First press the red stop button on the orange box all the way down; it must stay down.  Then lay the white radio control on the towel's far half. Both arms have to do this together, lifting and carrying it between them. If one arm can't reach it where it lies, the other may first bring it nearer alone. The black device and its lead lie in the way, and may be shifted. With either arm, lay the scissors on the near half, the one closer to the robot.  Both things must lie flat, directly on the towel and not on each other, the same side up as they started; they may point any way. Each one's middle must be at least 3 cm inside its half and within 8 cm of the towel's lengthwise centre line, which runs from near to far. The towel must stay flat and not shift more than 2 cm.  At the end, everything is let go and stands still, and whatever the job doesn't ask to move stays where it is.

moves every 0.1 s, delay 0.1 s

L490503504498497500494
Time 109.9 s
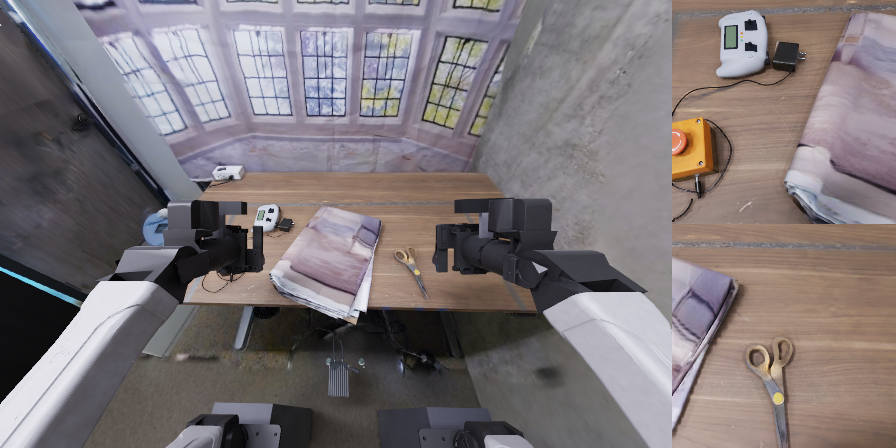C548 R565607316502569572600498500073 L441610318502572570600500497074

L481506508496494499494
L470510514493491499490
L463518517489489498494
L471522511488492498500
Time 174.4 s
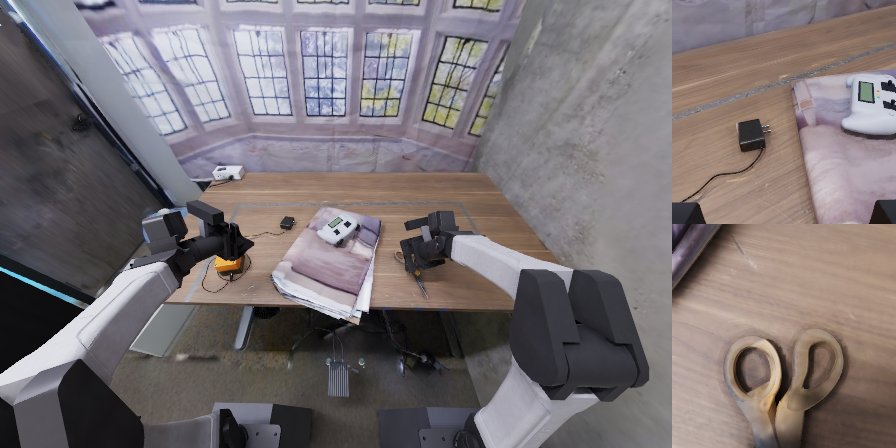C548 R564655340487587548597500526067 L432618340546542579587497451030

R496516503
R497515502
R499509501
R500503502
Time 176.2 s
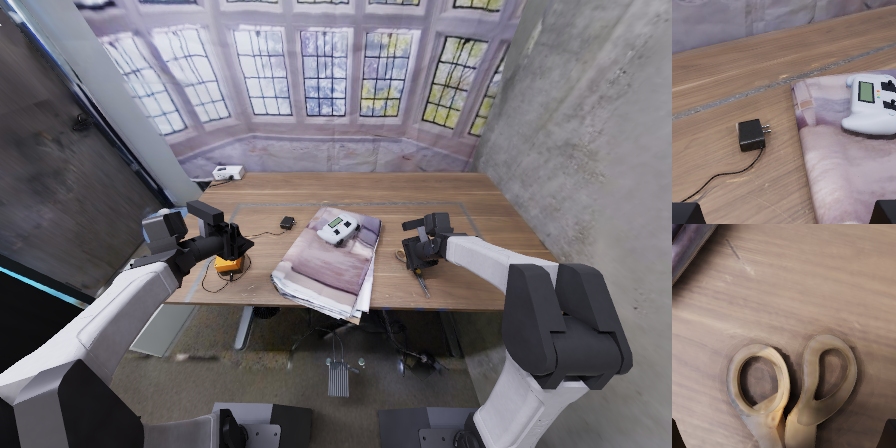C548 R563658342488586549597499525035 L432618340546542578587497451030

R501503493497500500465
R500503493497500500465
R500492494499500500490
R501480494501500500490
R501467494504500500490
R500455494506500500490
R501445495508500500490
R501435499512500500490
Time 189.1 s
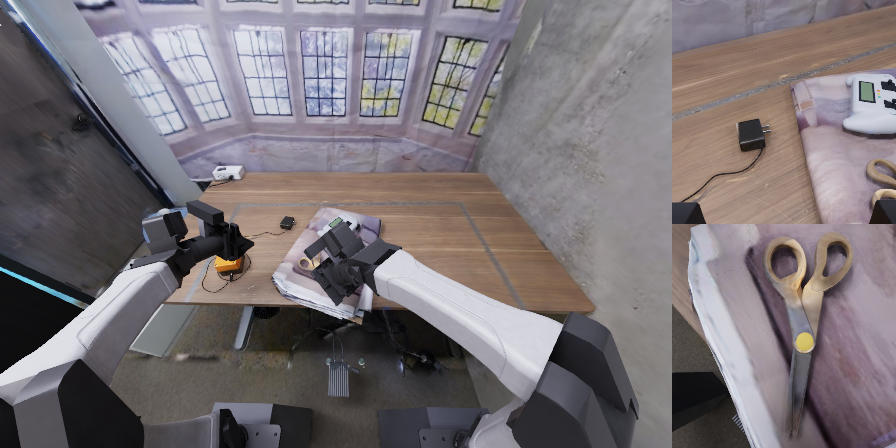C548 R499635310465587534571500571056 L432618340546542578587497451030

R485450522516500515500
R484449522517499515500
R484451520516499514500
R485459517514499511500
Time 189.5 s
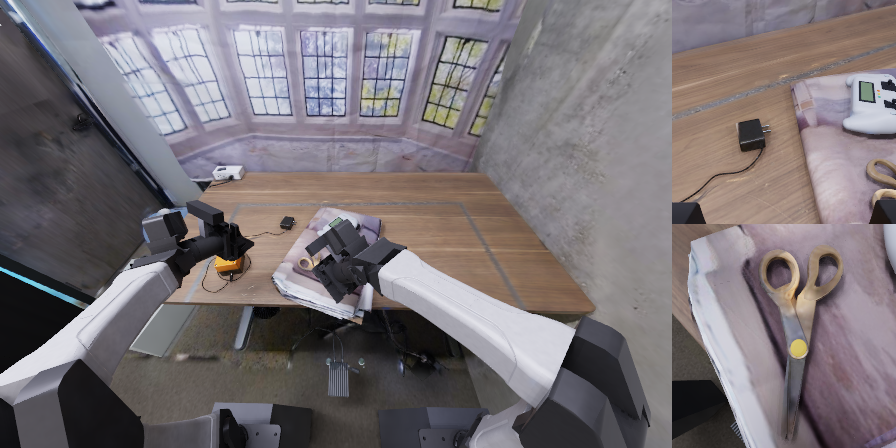C548 R498630312461583540571500570056 L432618340546542578587497451030

R488472513509499508500
R490484510505499505500
R494493505502499503500
R497499501
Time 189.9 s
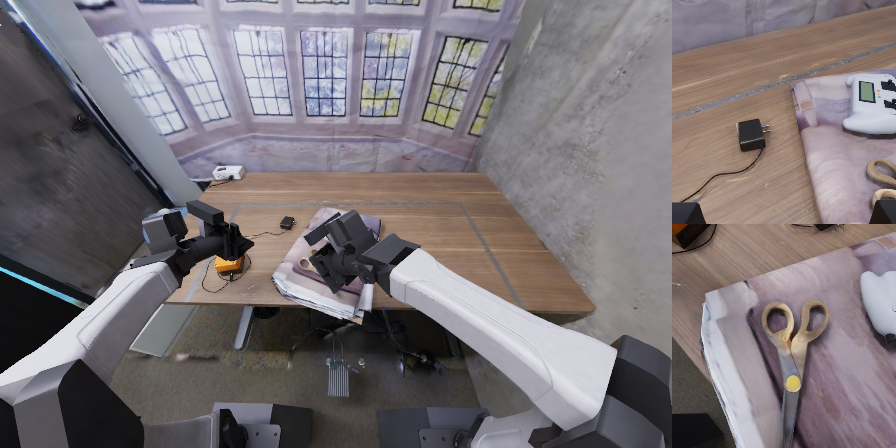C548 R495623316455576547571499570056 L432618340546542578587497451030

R499502499
R500502499
R501502499
R501502499
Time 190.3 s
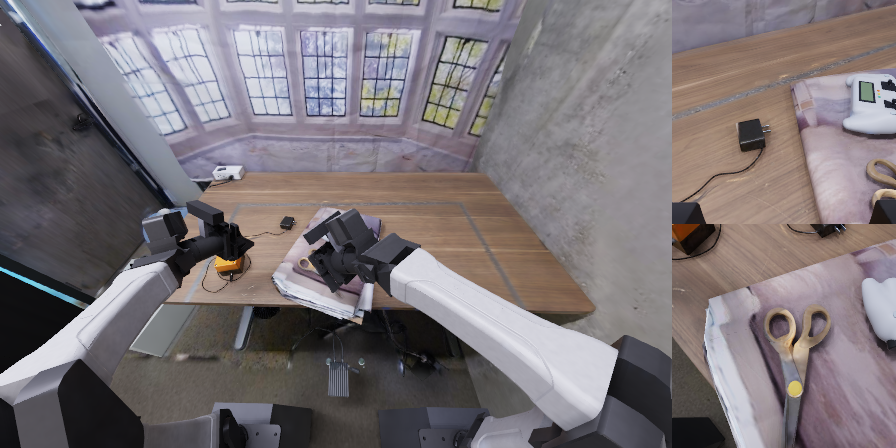C548 R495622316454576547571499570056 L432618340546542578587497451030

R501502499
R501502499
R501502499
R501502499
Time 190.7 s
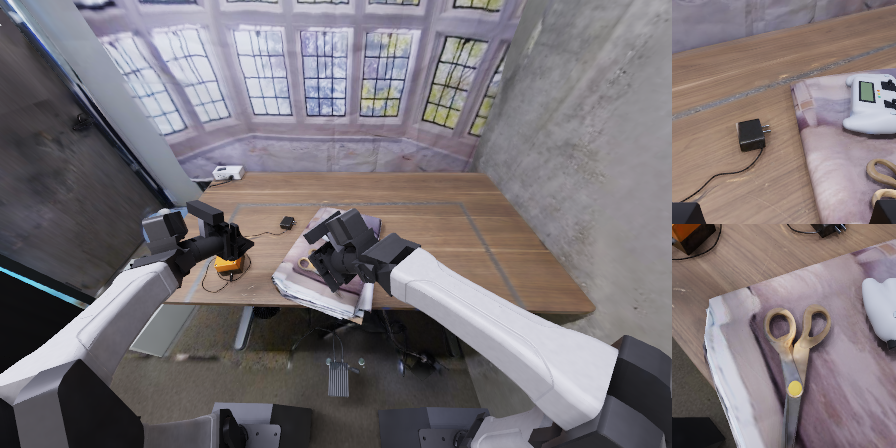C548 R495622316454576547571499570056 L432618340546542578587497451030

R501502499
R501502499
R501502499
R500502499
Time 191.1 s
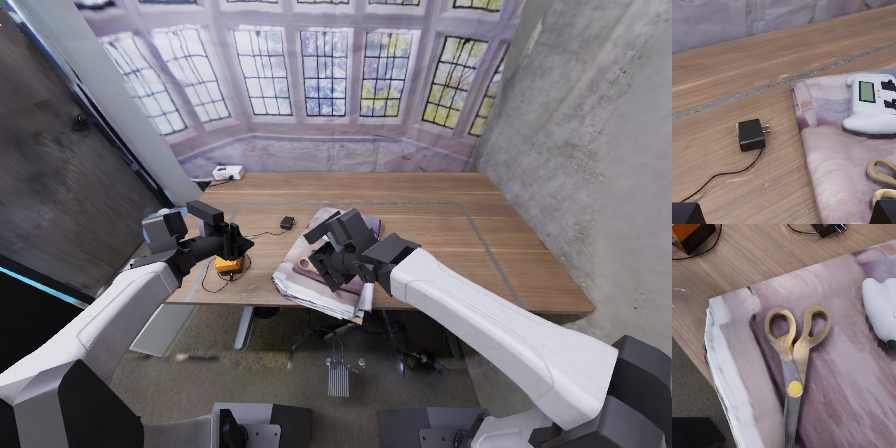C548 R495622316454576547571499571056 L432618340546542578587497451030

R500502499
R500502499
R501502499
R501502499
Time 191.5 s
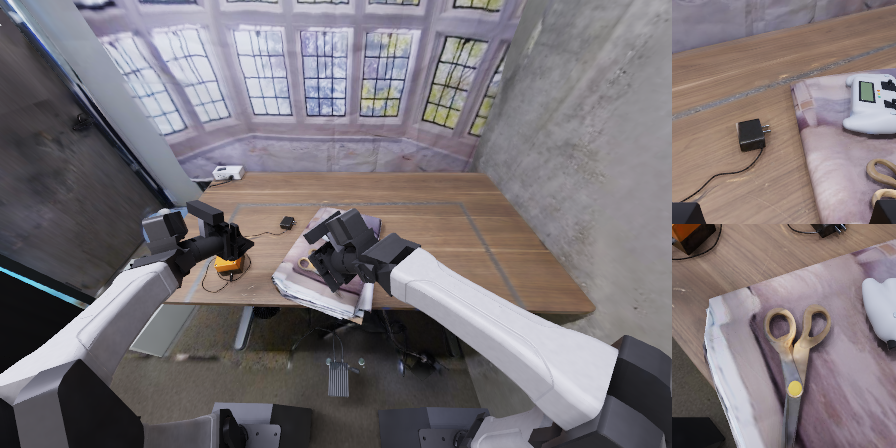C548 R495622316454576547571499571056 L432618340546542578587497451030

R501502499
R500502499
R501502499
done
